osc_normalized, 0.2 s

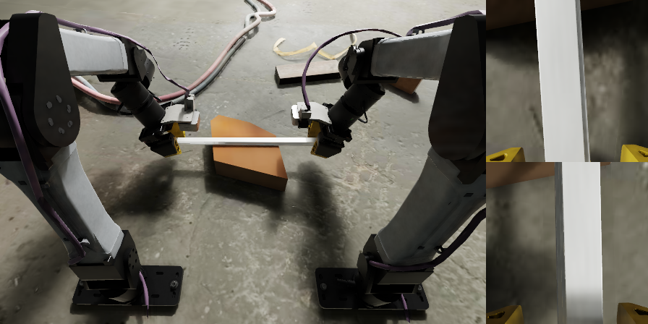R 311 -159 64, -2 40 -92, 100 0 -2, 45. L 313 175 59, -6 -40 -92, -100 3 5, 46. Camera -85 3 549, 57 2 -82, 2 -100 -1

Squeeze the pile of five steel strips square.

[0.001, -0.005, 0.000, -0.001, 0.000, 0.005, 0.02, 0.000, 0.000, 0.000, 0.000, -0.004, 0.006, 0.02]
